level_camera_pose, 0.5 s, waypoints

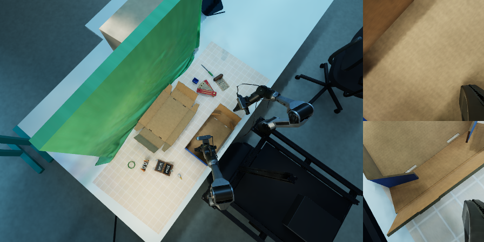R 375 1134 319, -53 79 -30, -29 17 94, 0. L 159 1202 73, -3 98 21, 99 0 12, 0. Camera 1218, 0 98 21, 100 0 0
R594783330447579470471517594000 L540801268497598521599500512000

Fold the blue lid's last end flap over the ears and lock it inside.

R590792334455587480489517598000 L540803268498598519599499512000
